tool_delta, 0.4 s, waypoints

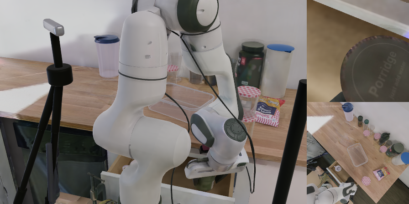R 191 738 868, -10 90 42, 98 1 21, 75. Camera 620, 0 43 90, 100 0 0

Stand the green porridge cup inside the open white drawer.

R482509517495493507497
